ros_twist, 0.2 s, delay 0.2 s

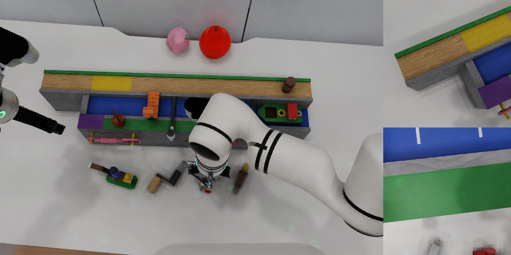R 301 12 13, 4 -2 -100, -4 -100 2, 14. L 346 336 171, 21 -8 -98, -35 -94 0, 41. Camera 112 40 771, 38 2 -93, 6 -100 0

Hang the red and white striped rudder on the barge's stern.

right_twist: {linear: {x: -0.001, y: -0.003, z: 0.058}, angular: {x: 0.00, y: 0.00, z: 0.00}}
right_gripper: {position: 0.000}
left_twist: {linear: {x: 0.000, y: 0.000, z: 0.000}, angular: {x: 0.00, y: 0.00, z: 0.00}}
left_gripper: {position: 0.040}
